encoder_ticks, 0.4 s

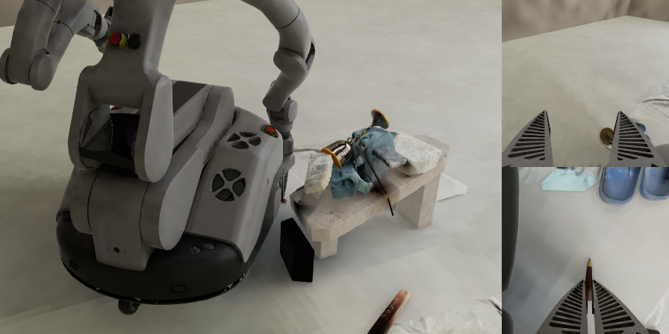R joints -19 -27 -82 -54 5 -35 31, 354 -224 18, 0 -1 -100, 97 -24 1, 9. L joints 105 -1 -11 -167 -4 61 -7, 343 272 462, 77 1 -63, 0 -100 -1, 118. Base. Camera -1368 -673 1199, 82 26 -51, 31 -95 0
1831,1746,1111,1439,2108,1655,2398,9,3247,2040,1918,150,1998,2738,1969,118,0,0,2048

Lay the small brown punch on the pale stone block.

1831,1622,1152,1195,2138,1529,2396,5,3247,2040,1918,150,1998,2738,1969,118,0,0,2048
